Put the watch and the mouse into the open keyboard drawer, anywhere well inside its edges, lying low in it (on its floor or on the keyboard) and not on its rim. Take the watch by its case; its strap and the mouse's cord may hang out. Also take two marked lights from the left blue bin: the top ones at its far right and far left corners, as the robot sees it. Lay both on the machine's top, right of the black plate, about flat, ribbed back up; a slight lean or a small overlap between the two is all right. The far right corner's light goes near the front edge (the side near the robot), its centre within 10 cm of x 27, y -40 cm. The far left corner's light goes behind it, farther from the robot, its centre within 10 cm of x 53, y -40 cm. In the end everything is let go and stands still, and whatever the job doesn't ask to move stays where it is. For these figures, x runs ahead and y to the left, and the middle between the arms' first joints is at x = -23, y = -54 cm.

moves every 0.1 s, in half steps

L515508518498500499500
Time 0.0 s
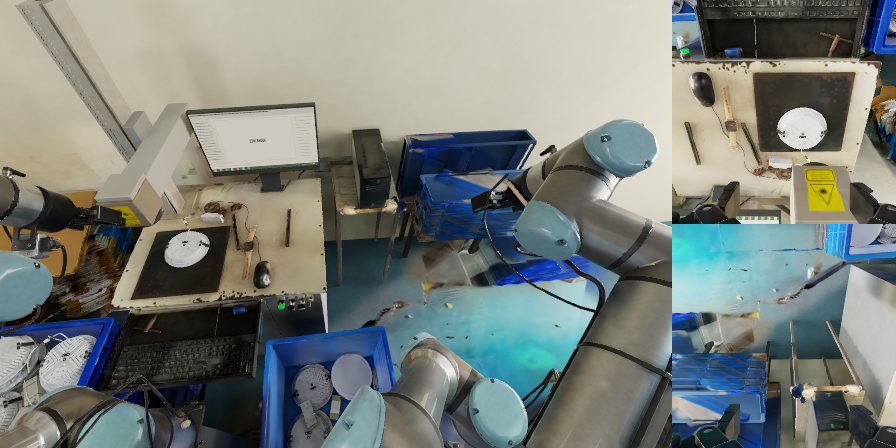C549 R587629364498588548400500495087 L364627354496587549400500492088

L554528560491502495500
L609558613483502490500
L659590655475504488500
L639580632478504490500
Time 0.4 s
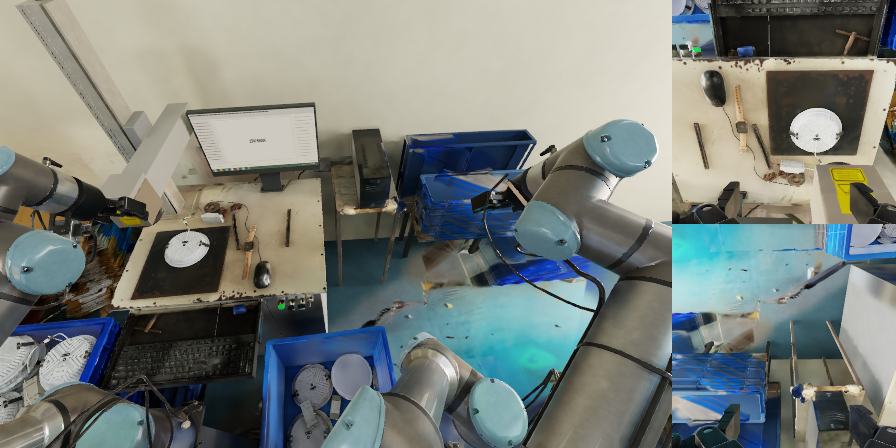C549 R587629364498588548400500495087 L374633365500590544400503493088

L652592630478502490500
L629582601482502492500
L595560571487500495500
L563540544492500498500
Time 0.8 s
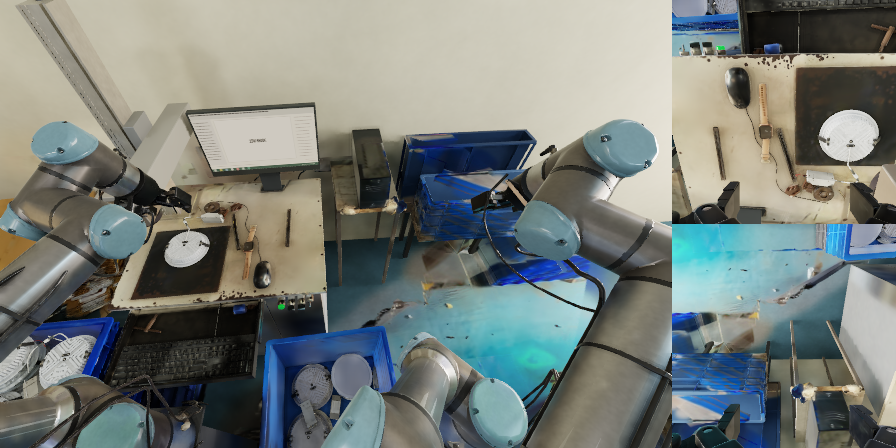C549 R587629364498588548400500495087 L389643378503593536400506494088

L535522524
L518510512
L508504507
L504500505
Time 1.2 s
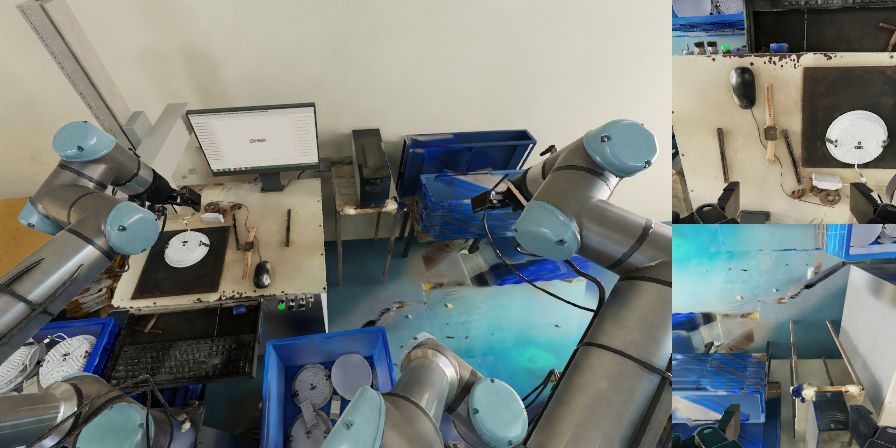C549 R587629364498588548400500495087 L392645380503594535400506494088

L502500501
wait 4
L502508508498500499500
L511532529493500501500
L525572562486500501500
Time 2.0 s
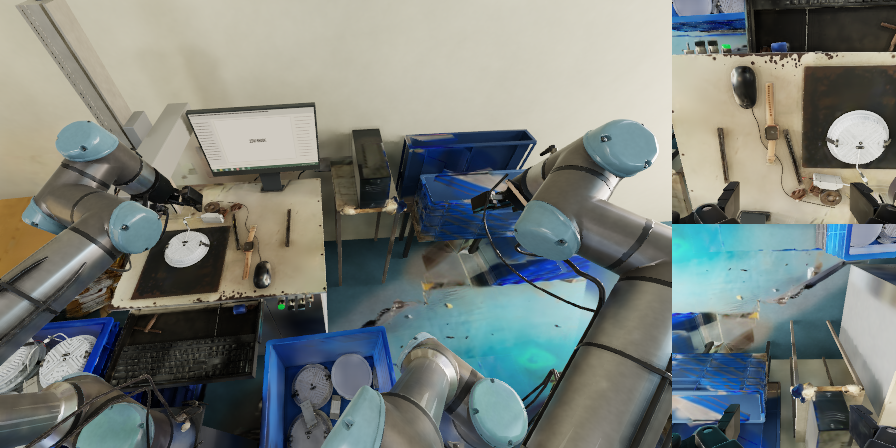C549 R587629364498588548400500495087 L393646381503594534400506493088

L539618599478500502500
L549672630473500503500
L554722649466500504500
L543686620473500503500
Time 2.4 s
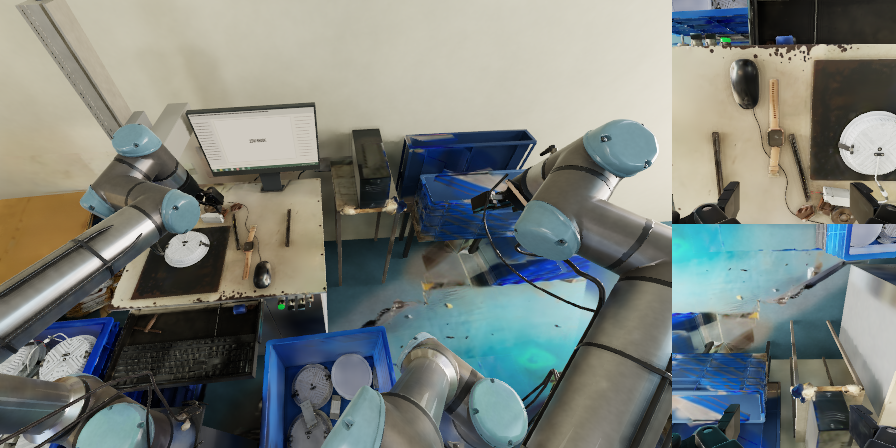C549 R587629364498588548400500495087 L399664395502597524400504492088

L541718619471500502500
L536744612469500503500
L527698584476500503500
L522722579474500502500
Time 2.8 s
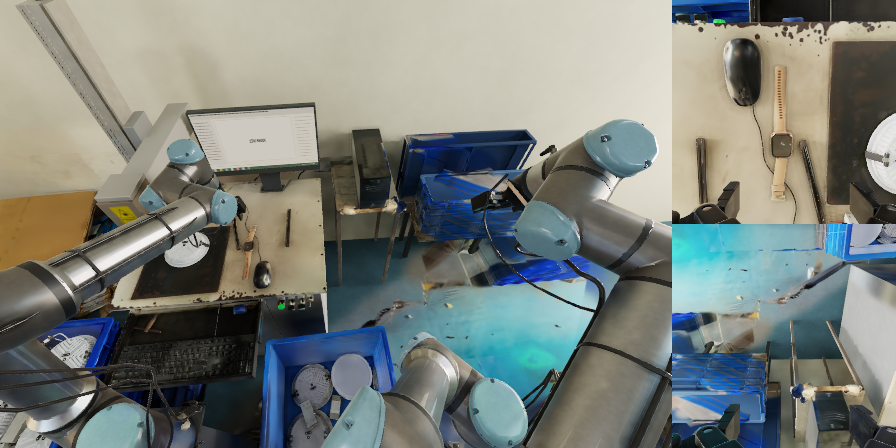C549 R587629364498588548400500495087 L403690409501599513400502492088

L517724564474498502500
L513718555475498500500
L508682539479498500500
L504628525486500501500
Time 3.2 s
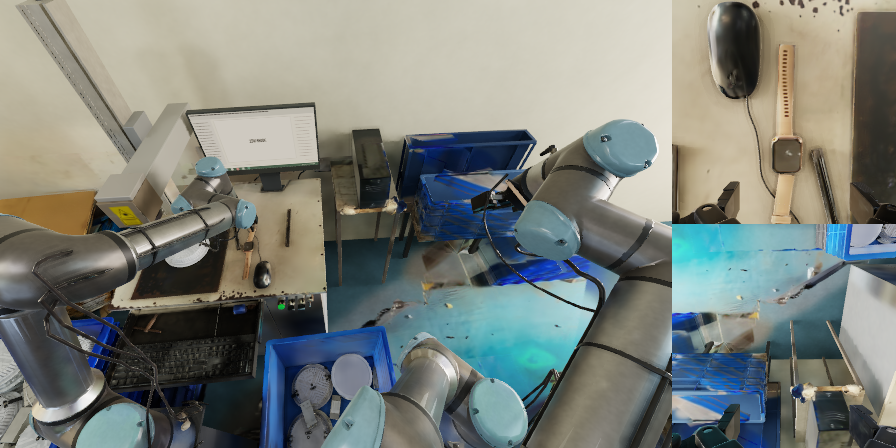C549 R587629364498588548400500495087 L405714415500600503400500491088

L501578514491500500500
L501542507
L500522504
L499512502
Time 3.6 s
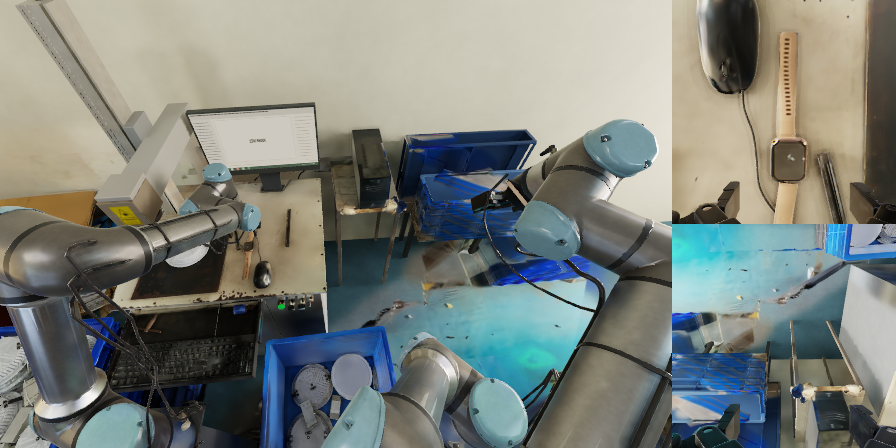C549 R587629364498588548400500495087 L405721417500600500400500490088

L500506500
hold
hold
hold
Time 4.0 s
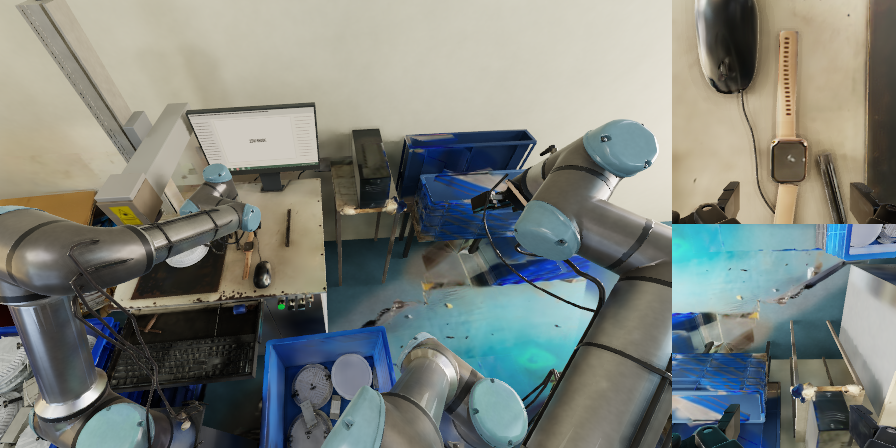C549 R587629364498588548400500495087 L405722417500600500400500491088

hold
hold
L500506504500500500460
L501512507500502500460
L501518510500502500460
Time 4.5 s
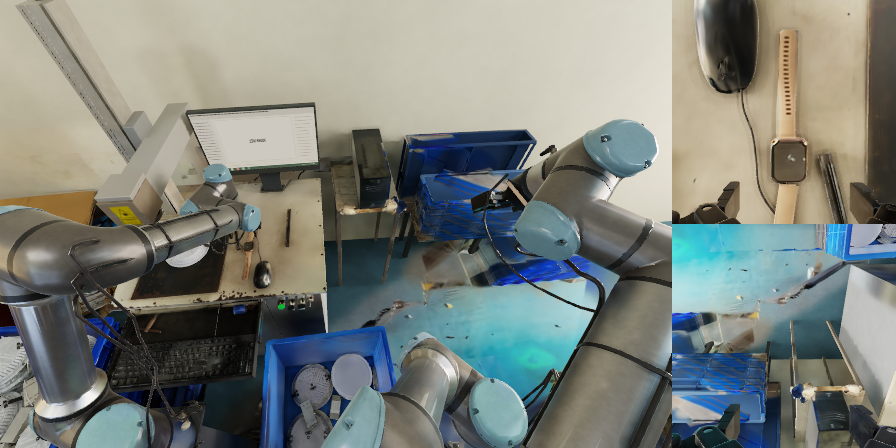C549 R587629364498588548400500495087 L405722417500600500400500491081

L502522513
L502522513500502500472
L500522512500502500488
L501520510
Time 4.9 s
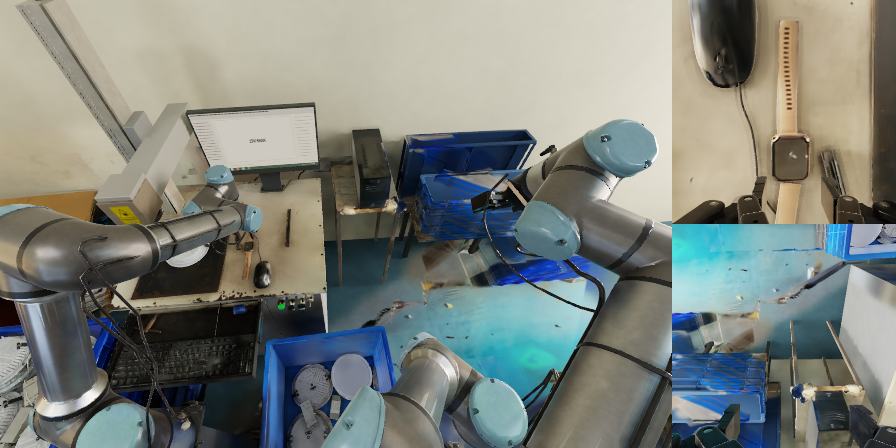C549 R587629364498588548400500495087 L405725418500600500400500492047

L501518510
L501516507
L501514507
L502512505
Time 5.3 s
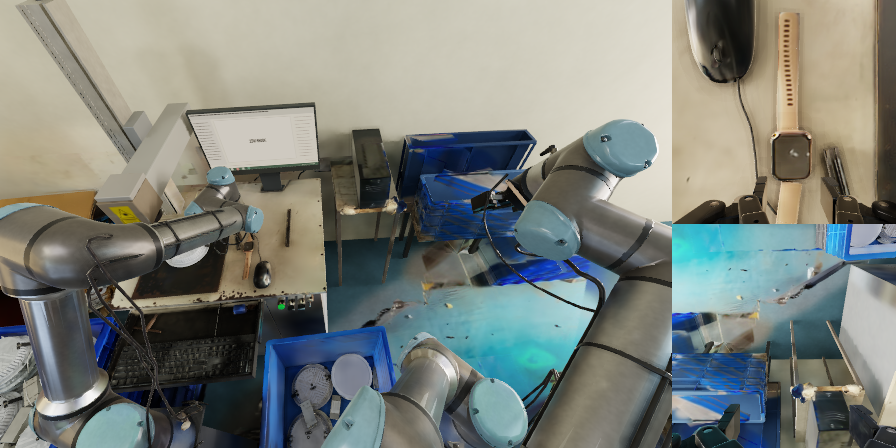C549 R587629364498588548400500495087 L405727419500600500400500492047

L502512505
L500510504
L500510504
L500510504
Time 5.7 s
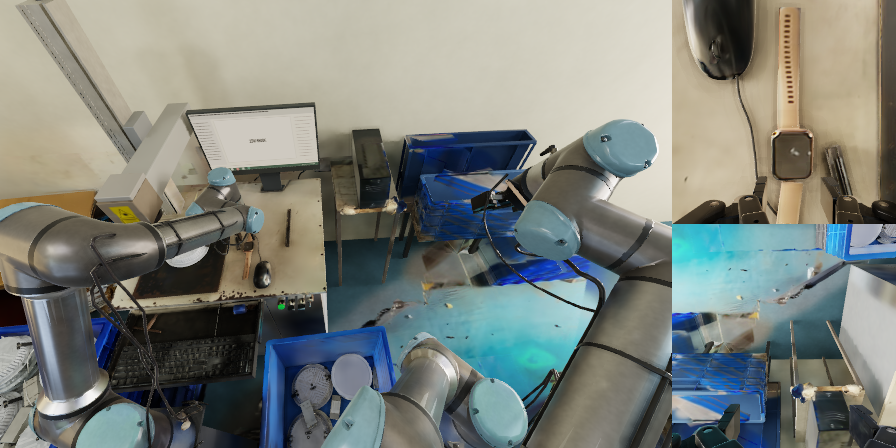C549 R587629364498588548400500495087 L406728420500600500400500492047

L500508504
L500508504
L500508504
L501508503
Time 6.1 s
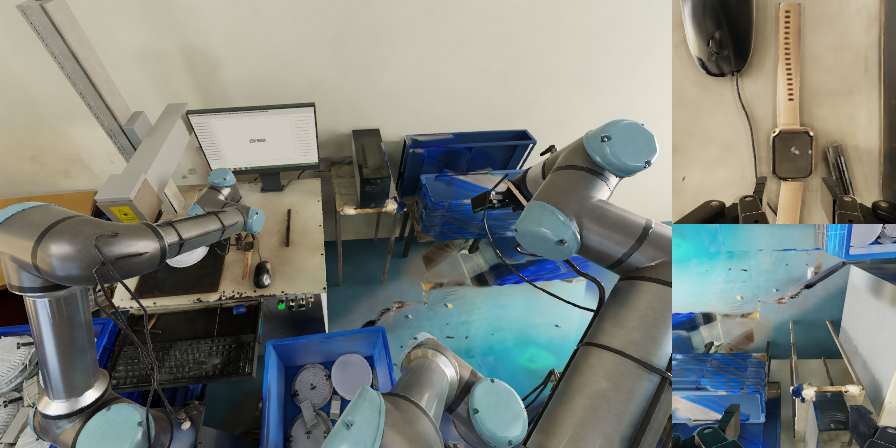C549 R587629364498588548400500495087 L405729420500600500400500492047

L501508503
L501508503
L501508503
L501508503
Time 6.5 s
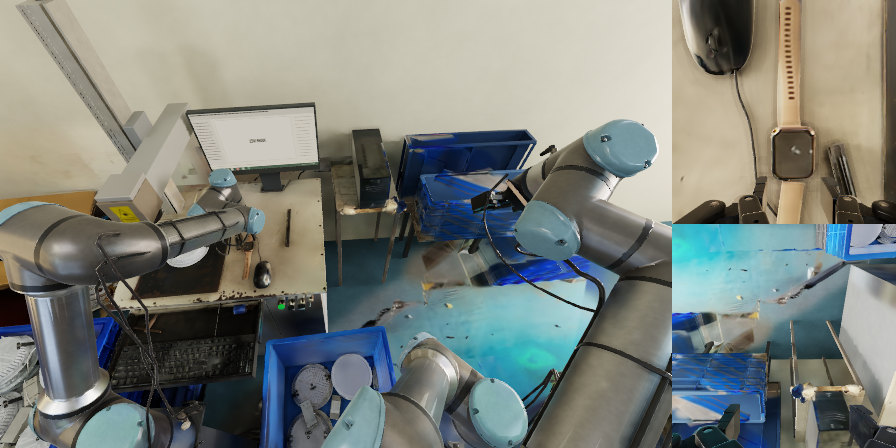C549 R587629364498588548400500495087 L406730421500600500400500492047

L501508503
L501506503
L499504502
hold
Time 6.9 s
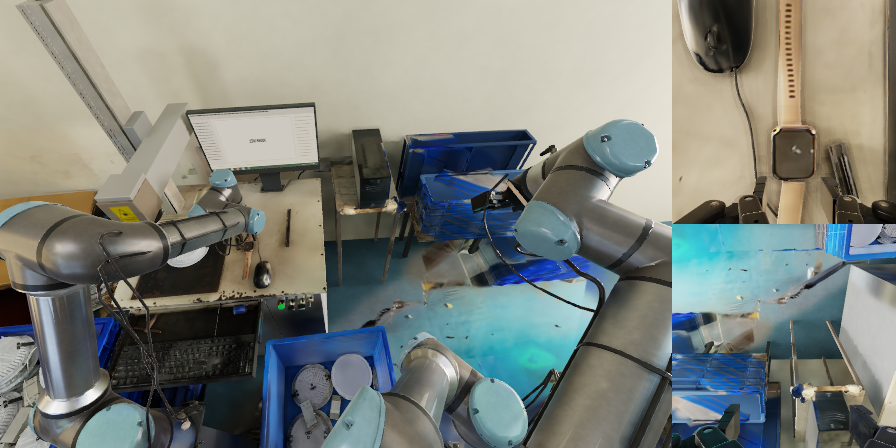C549 R587629364498588548400500495087 L406731421500600500400500492047

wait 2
L500508500
L503514499
L501518498
L502520497
L503518486
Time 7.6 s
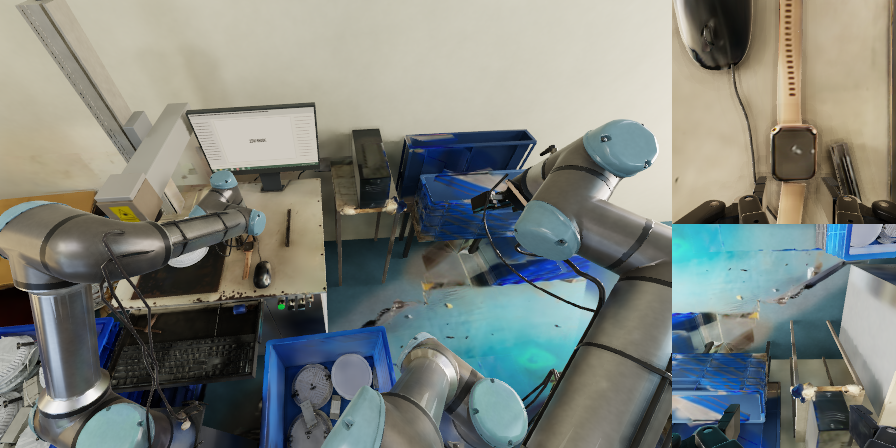C549 R587629364498588548400500495087 L406732421500600500400500492047

L504514480
L506508473
L505504471
L505498478500500500460
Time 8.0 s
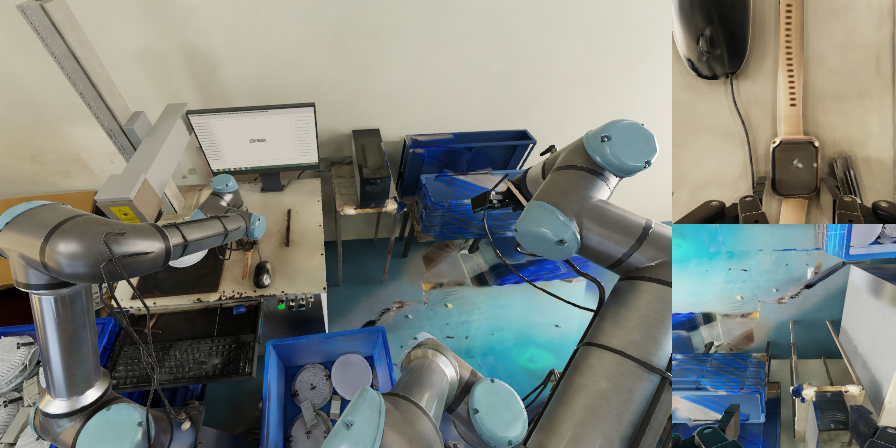C549 R587629364498588548400500495087 L406734418500600500400500493047

L504496484500500500460
L503496490500500500460
L501496494
L502484497500500500462
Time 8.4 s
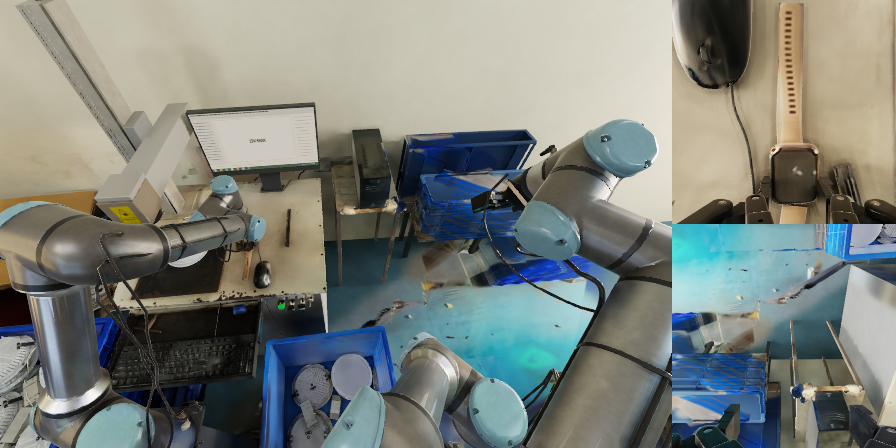C549 R587629364498588548400500495087 L406734417500600500400500493039

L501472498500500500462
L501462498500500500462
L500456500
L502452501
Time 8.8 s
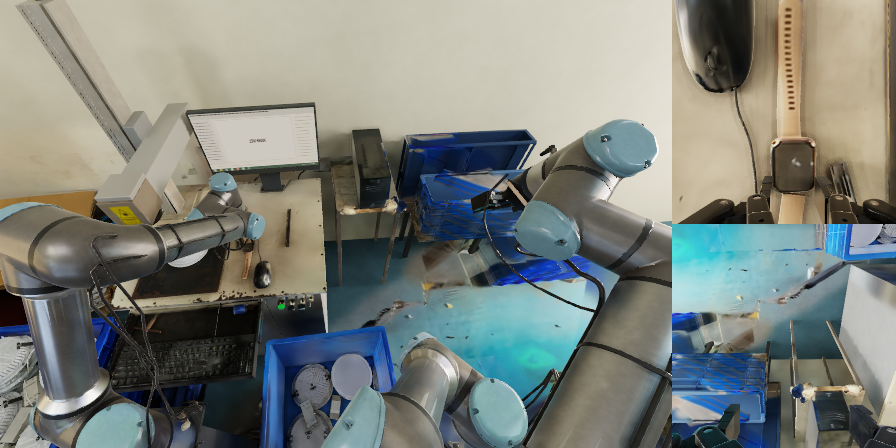C549 R587629364498588548400500495087 L406730417500600500400500493035

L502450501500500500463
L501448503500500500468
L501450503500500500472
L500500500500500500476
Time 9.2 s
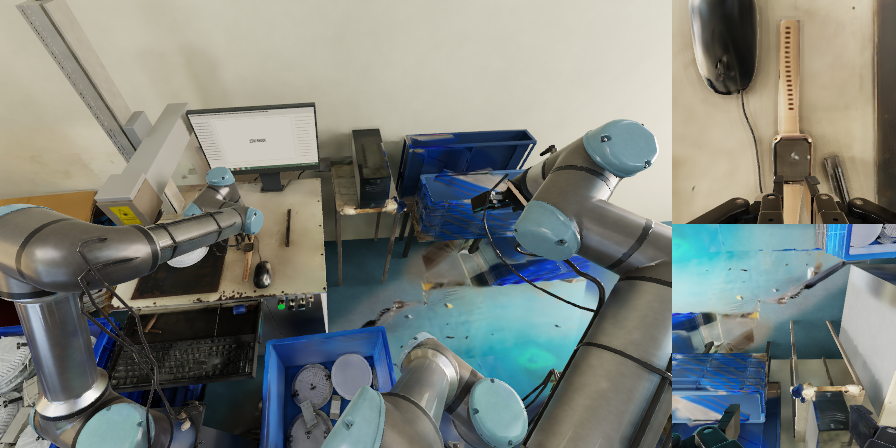C549 R587629364498588548400500495087 L406725417500600500400500493018

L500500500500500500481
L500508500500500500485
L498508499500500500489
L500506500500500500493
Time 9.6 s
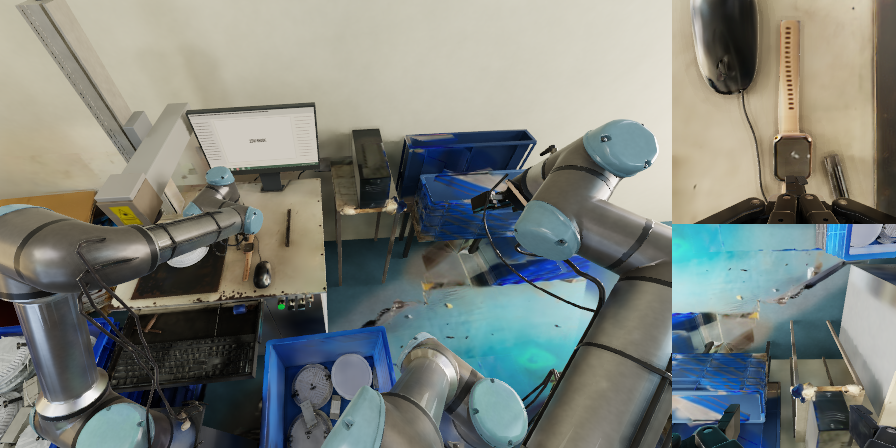C549 R587629364498588548400500495087 L406725417500600500400500493001

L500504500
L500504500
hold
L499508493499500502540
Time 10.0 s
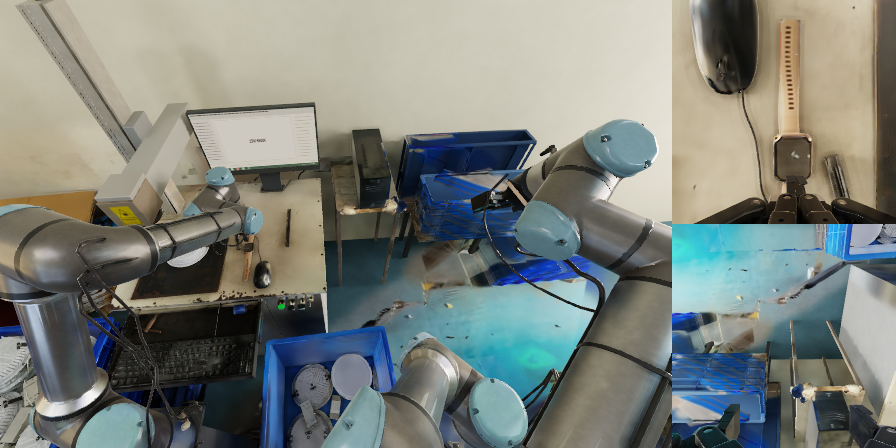C549 R587629364498588548400500495087 L406725417500600500400500493001

L500510488499500502540
L500512484499500502540
L501512482500500500540
L501512482500500500536
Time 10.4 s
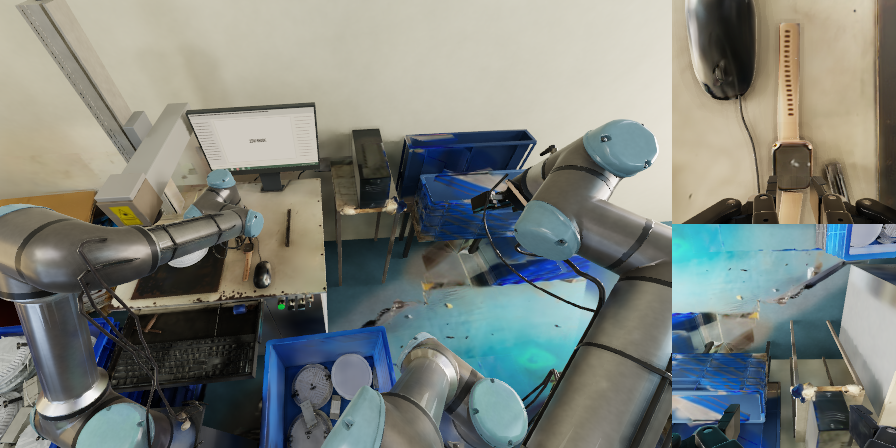C549 R587629364498588548400500495087 L406727415500600499400500493035

L500508484500500500520
L502508485500498500509
L501504489500498500509
L501504489
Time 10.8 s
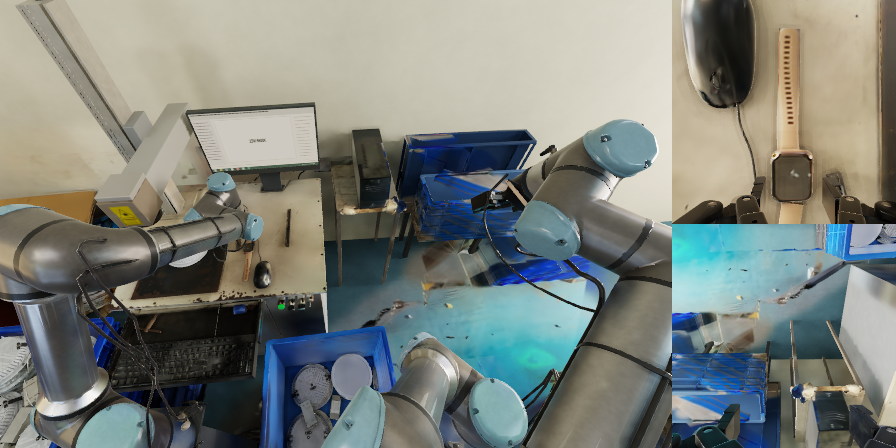C549 R587629364498588548400500495087 L406728413500600499400500493050

L500504491
L500504491
L501504494
L501502494
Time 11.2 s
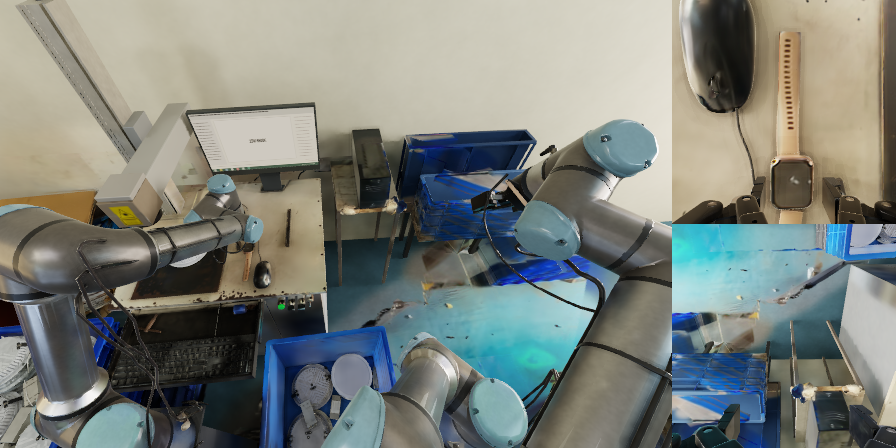C549 R587629364498588548400500495087 L406729412500600499400500492050

L501502494
L501502494
L501502494
L500502496
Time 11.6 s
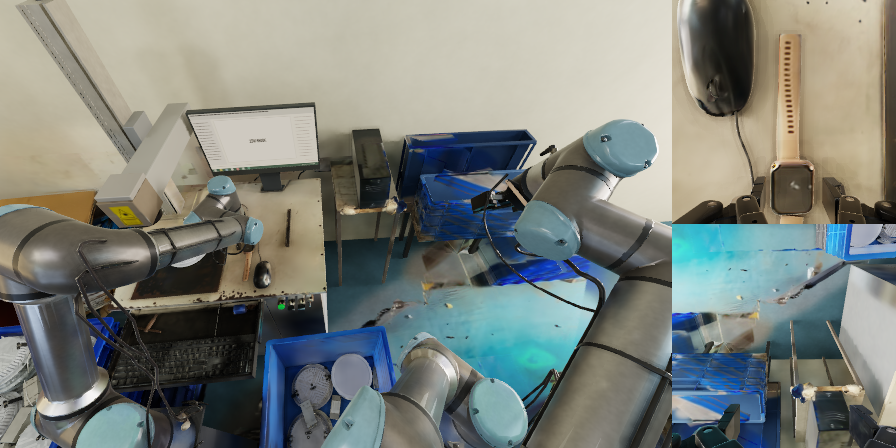C549 R587629364498588548400500495087 L406730411500600499400500492050

L500502496
L500502496
L500502496
L500502496
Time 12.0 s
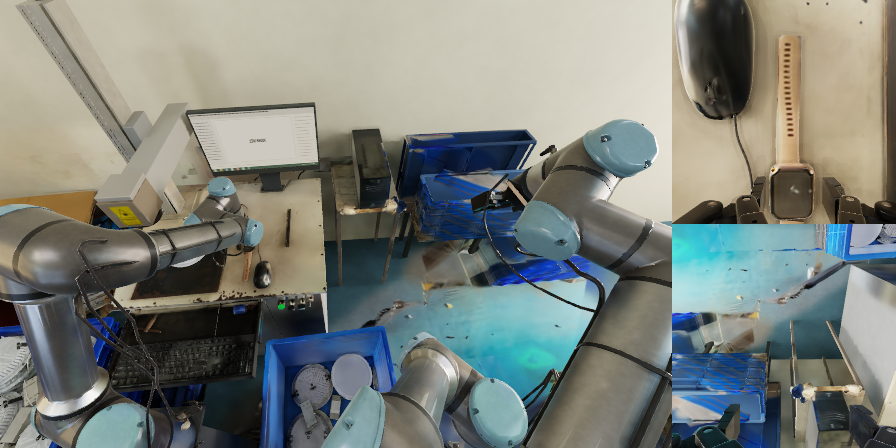C549 R587629364498588548400500495087 L406731410500600499400500492050

L501502494
L503502495
L502500497
hold
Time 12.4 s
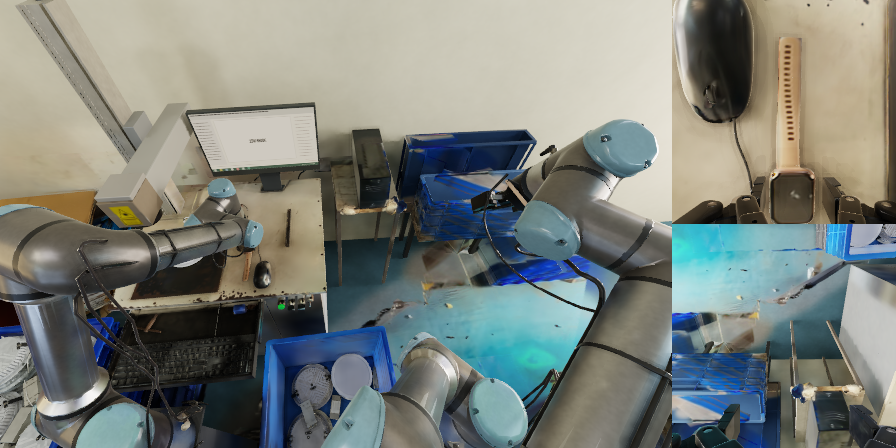C549 R587629364498588548400500495087 L407731410500600499400500492050

hold
hold
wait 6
L500510500
L500518500
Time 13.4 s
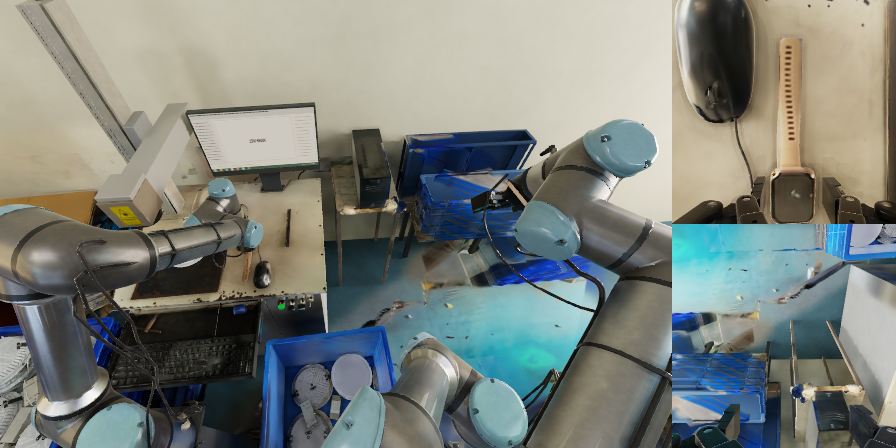C549 R587629364498588548400500495087 L407731410500600500400500492050

L500524500
L498530499
L498526499
L498522499
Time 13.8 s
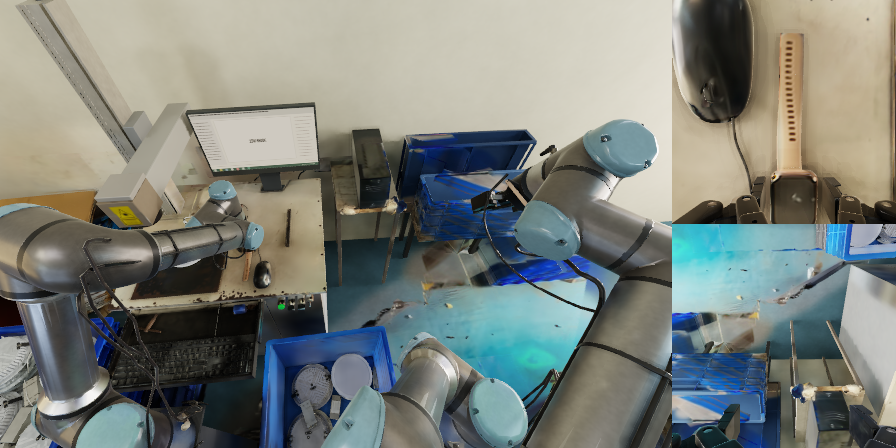C549 R587629364498588548400500495087 L407733410500600500400500492050

L498516499
L498512499
L499508497500500500460
L499504497500500500460
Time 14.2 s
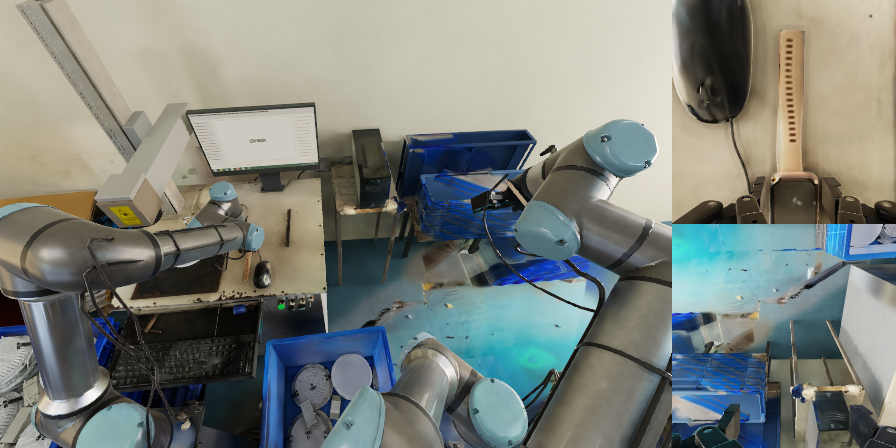C549 R587629364498588548400500495087 L407735410500600500400500492050

L498504499500500500460
L500502500
L500488500500500500460
L500476500500500500460
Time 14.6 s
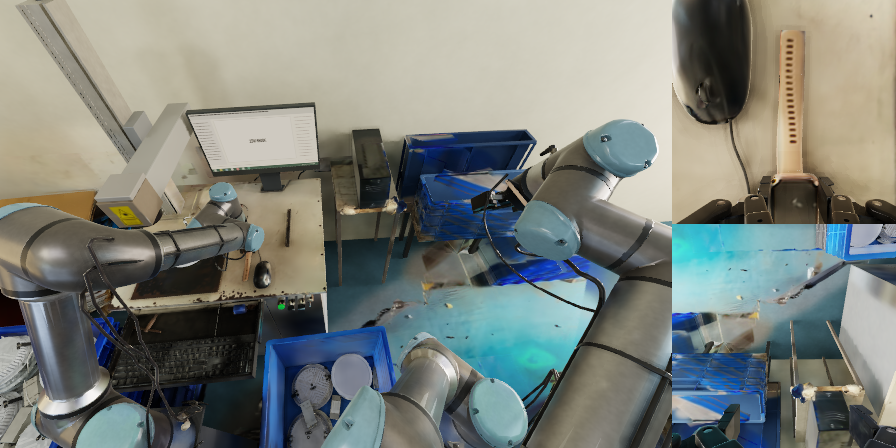C549 R587629364498588548400500495087 L407735410500600500400500492040

L500464500500500500460
L499454502
L501448503
L501446503
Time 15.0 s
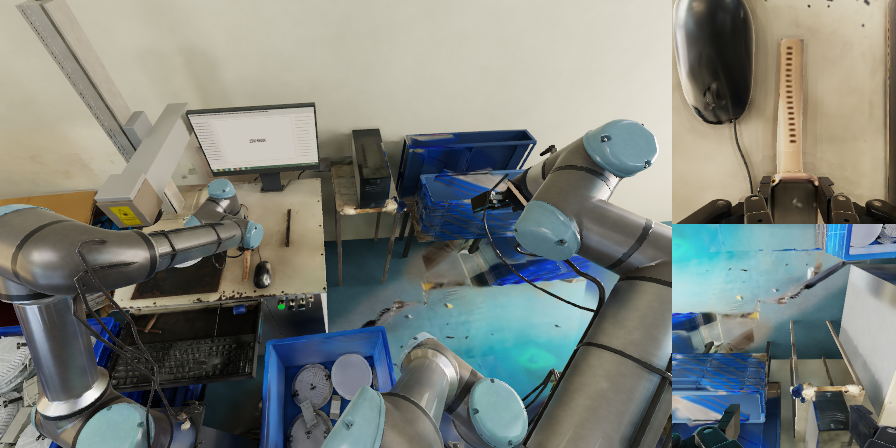C549 R587629364498588548400500495087 L407731409500600499400500492040

L501446503
L501446503
L501446503
L501446503
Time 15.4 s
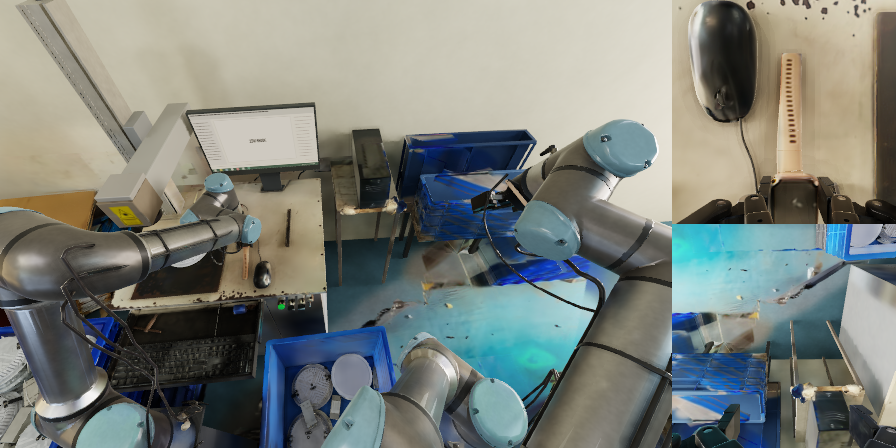C549 R587629364498588548400500495087 L407725409500600499400500492040

L501444503
L500444500
L500444500
L500444500
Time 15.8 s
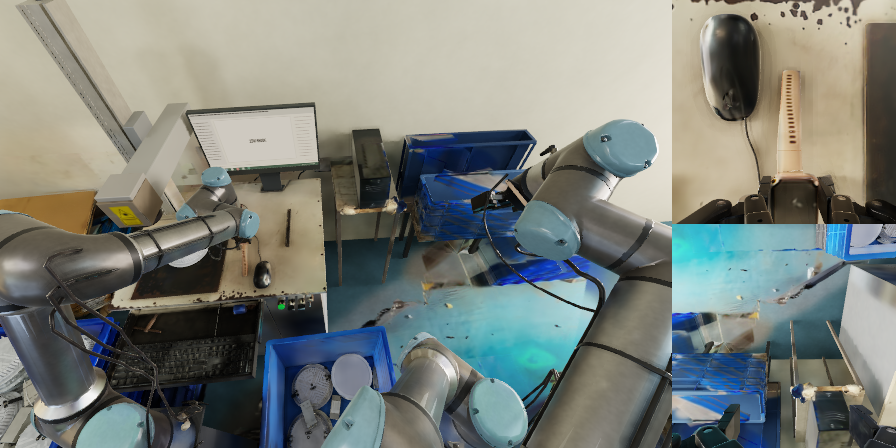C549 R587629364498588548400500495087 L407719409500600499400500492040

L501444503
L501446503
L501458503
L501470503
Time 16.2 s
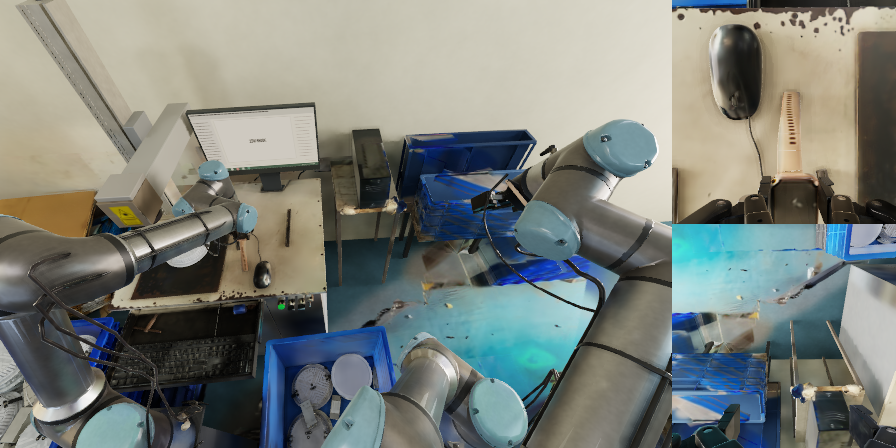C549 R587629364498588548400500495087 L407713410500600499400500492040

L500480500
L500486500
L500492500
L500496500
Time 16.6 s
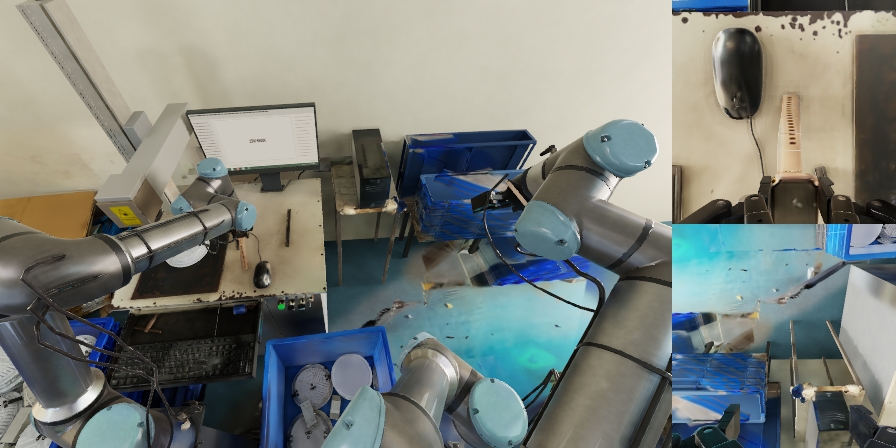C549 R587629364498588548400500495087 L407711410500600500400500492040

hold
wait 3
L497502496
L485498485500492500490
L469492465500480500490
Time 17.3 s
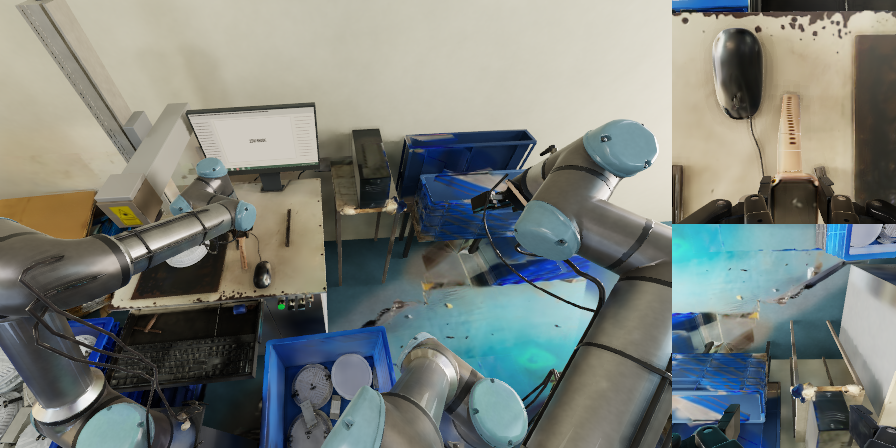C549 R587629364498588548400500495087 L406711409500600500400500491040

L449482440500466500490
L427476414500452500490
L410474386500440500490
L394474361500428500490
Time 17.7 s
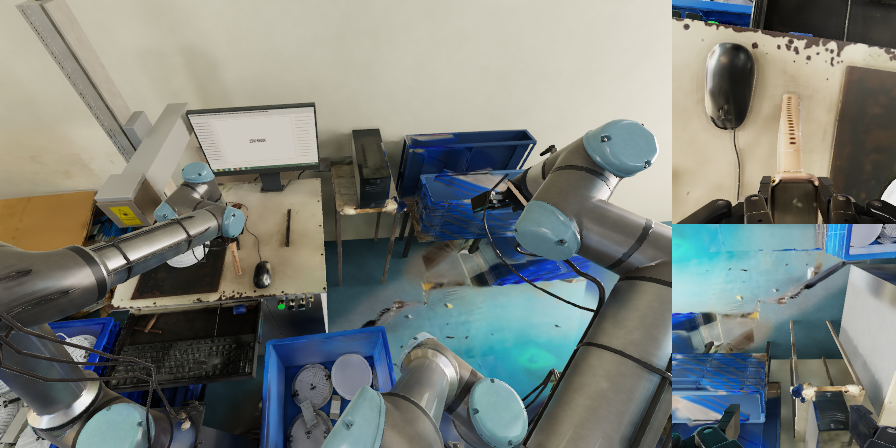C549 R587629364498588548400500495087 L398708400500600500403500474040

L385480337500418500490
L377486317500408500490
L374496299500402500490
L374508286500396500490
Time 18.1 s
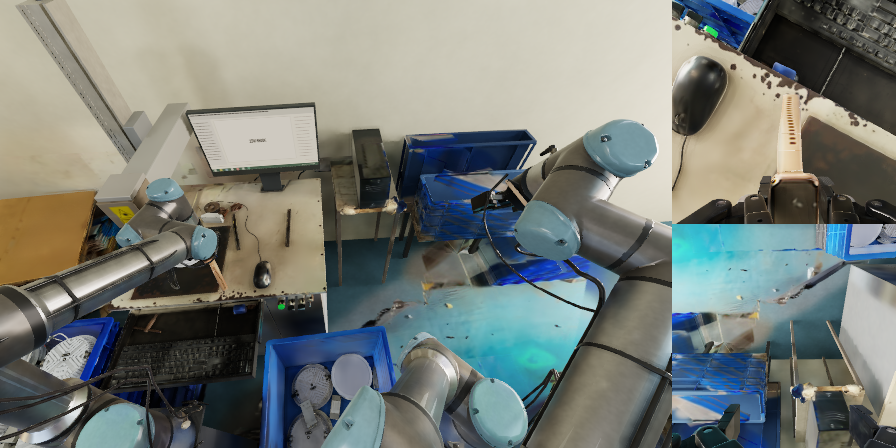C549 R587629364498588548400500495087 L384706379500600500419500441040

L379520277500394500490
L386534272500394500490
L397546273500396500490
L407556281500400500490
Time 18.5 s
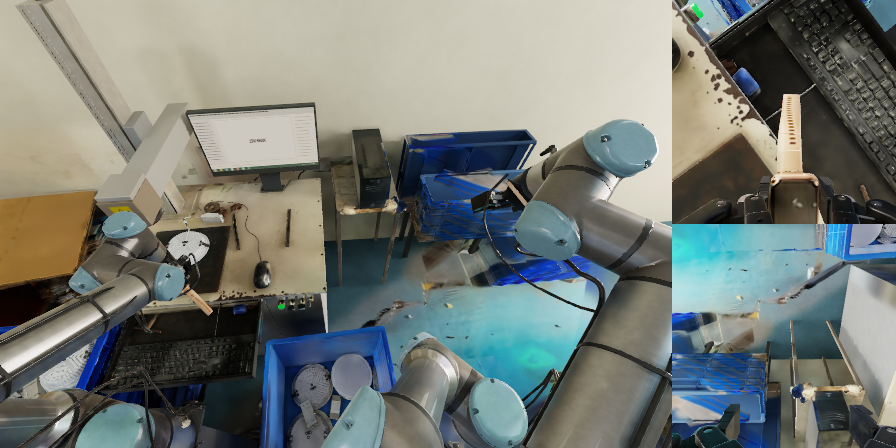C549 R587629364498588548400500495087 L370709352500600500452500412040

L419564292500404500490
L430568310500412500490
L441568330500420500490
L453564355500432500490
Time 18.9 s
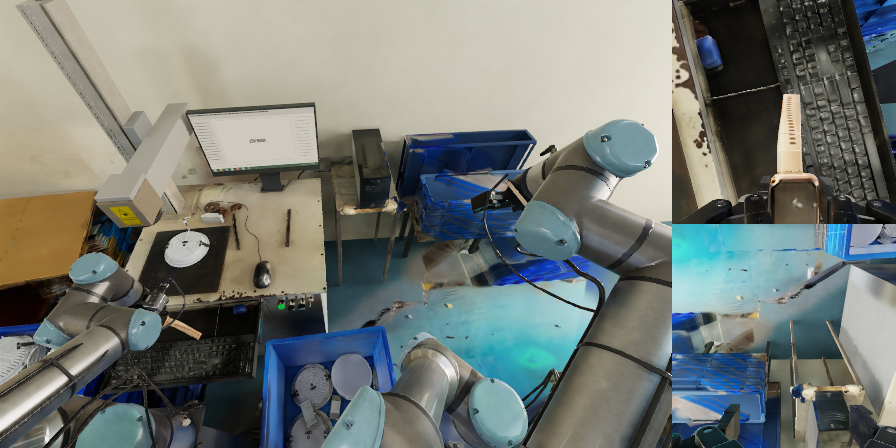C549 R587629364498588548400500495087 L361716329500600501488501401040

L465556382498444499490
L476544416498460499490
L484530446498474499490
L492518468500484500490
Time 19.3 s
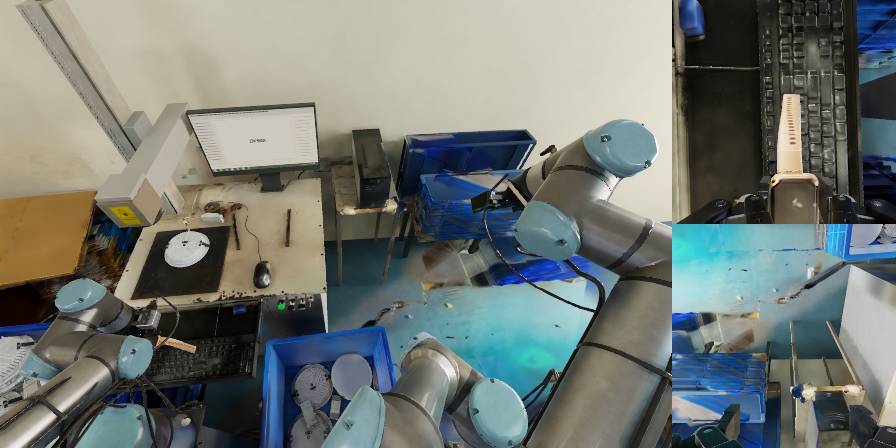C549 R587629364498588548400500495087 L358722318500600500506500400040

L496510482499492502490
L499504490
L498502495
hold
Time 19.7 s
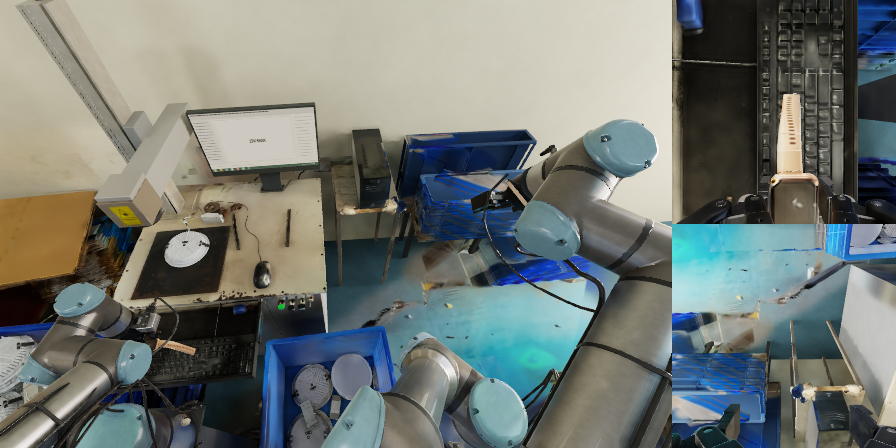C549 R587629364498588548400500495087 L357723316500600500509500400040

hold
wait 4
L501512503
L501524503
L501536503
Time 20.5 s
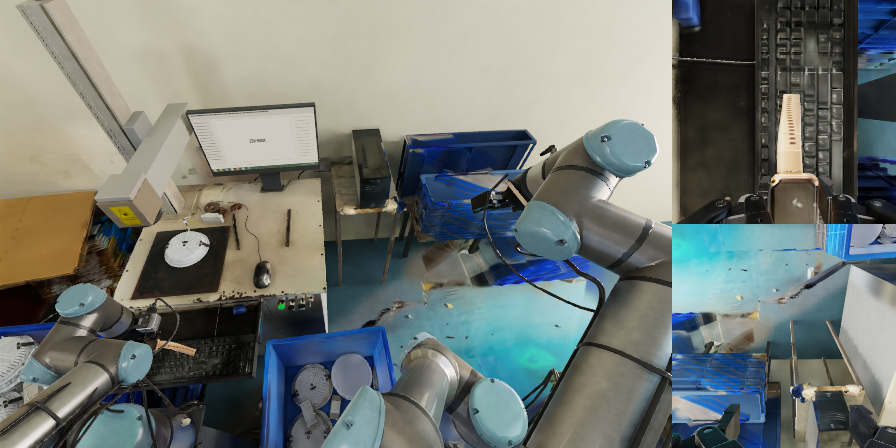C549 R587629364498588548400500495087 L357724316499600500509500400040

L500542500
L500546500
L500548500
L500550500
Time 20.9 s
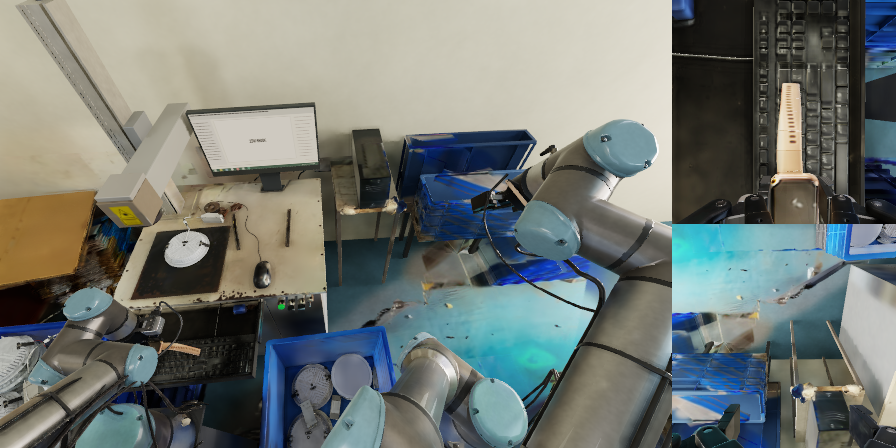C549 R587629364498588548400500495087 L357729316499600500509500400040

L500540500
L500540500
L500540500
L500544500
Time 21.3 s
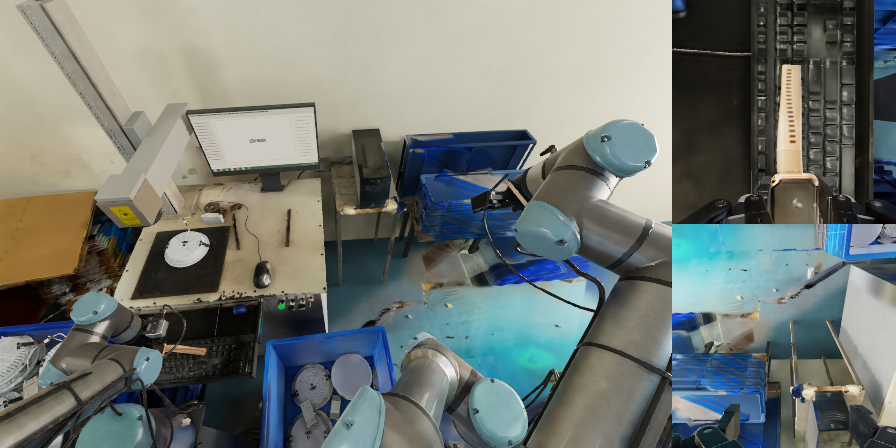C549 R587629364498588548400500495087 L357734316499600500509500400040

L500546500
L500548500
L500548500
L500550500
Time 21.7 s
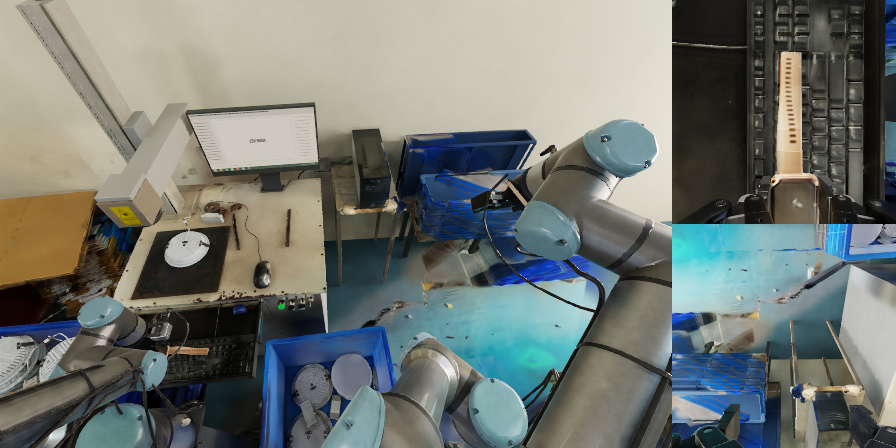C549 R587629364498588548400500495087 L357740316499600500509500400040

L500540500
L500534500
L500528500
L500522500
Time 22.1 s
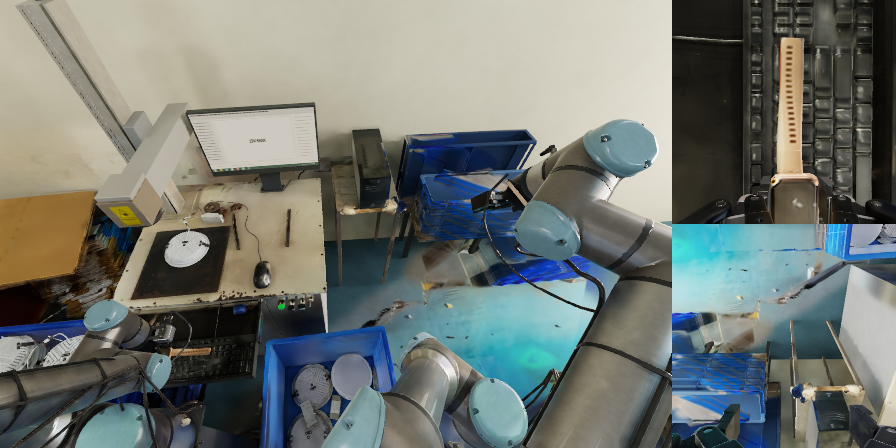C549 R587629364498588548400500495087 L357744316499600500509500400040

L500516500
L500512500501500498518
L500506500501500498518
L500504500501500498518
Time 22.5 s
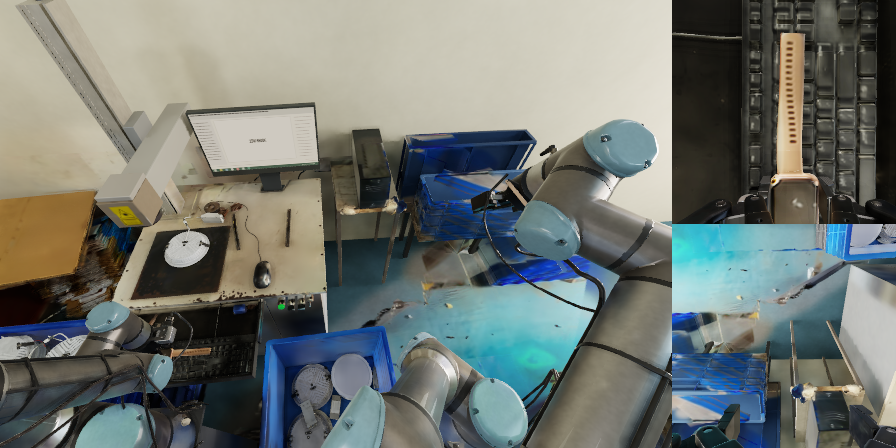C549 R587629364498588548400500495087 L357746316500600500509500400041

L500502500500500500518
L500500500500500500517
hold
hold
